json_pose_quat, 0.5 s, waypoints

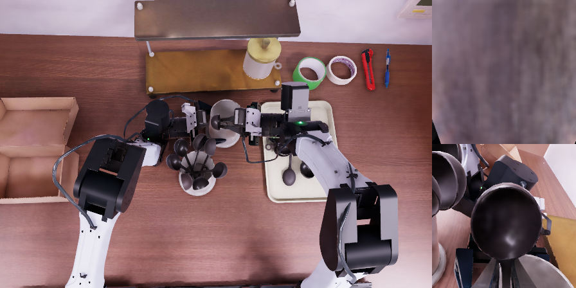R 421 -56 149, 14 94 -30, 95 -4 31, 12. L 451 -55 49, 9 -99 -6, -100 -9 0, 84. Camera 150 2 864, 29 -5 -96, -1 -100 5
{"right": {"position": [0.421, -0.056, 0.149], "rotation": [0.310, -0.516, -0.619, -0.505], "gripper": 0.012}, "left": {"position": [0.451, -0.055, 0.049], "rotation": [0.465, 0.536, -0.490, 0.506], "gripper": 0.084}}

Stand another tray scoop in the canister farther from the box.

{"right": {"position": [0.421, -0.056, 0.151], "gripper": 0.042}, "left": {"gripper": 0.070}}
